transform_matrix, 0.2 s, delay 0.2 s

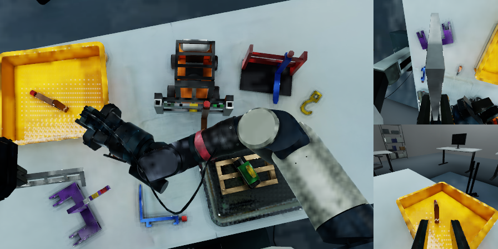R 403 243 212, 66 72 -21, 74 -68 -1, 29. L 267 365 325, -28 -18 -94, 96 4 -29, 10. Camera 172 24 992, 20 -4 -98, -19 -98 0
right matrix: 0.149 0.737 0.659 0.403 0.147 -0.675 0.723 0.243 0.978 -0.011 -0.209 0.212; gripper: 0.029
left matrix: -0.090 0.956 -0.278 0.267 0.984 0.042 -0.176 0.365 -0.157 -0.289 -0.944 0.325; gripper: 0.010

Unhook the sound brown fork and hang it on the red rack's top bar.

right matrix: 0.338 0.526 0.780 0.426 -0.001 -0.829 0.559 0.193 0.941 -0.190 -0.280 0.241; gripper: 0.030
left matrix: -0.091 0.957 -0.276 0.267 0.984 0.042 -0.175 0.365 -0.156 -0.288 -0.945 0.325; gripper: 0.000
